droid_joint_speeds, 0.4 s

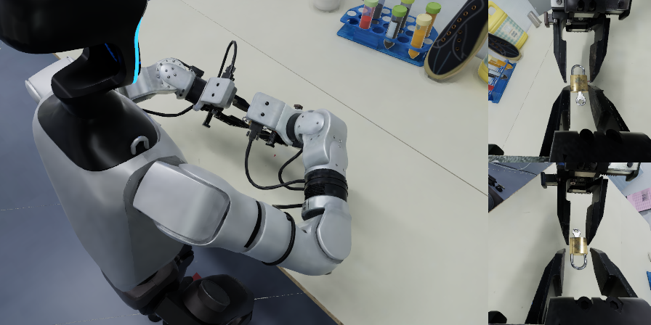R joints -45 -41 37 0 7 -4 61, 282 6 94, 4 82 -57, 82 30 49, 32. L joints -18 39 -20 -41 5 41 -43, 274 31 93, 51 -70 -51, -84 -28 -45, 23. Camera -121 -357 669, 43 44 -79, 71 -70 0

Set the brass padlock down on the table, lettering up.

[0.02, 0.01, -0.06, 0.24, 0.08, -0.30, 0.08, 0.63, 0.00, 0.00, 0.00, 0.00, 0.00, 0.00, 0.00, 1.00]
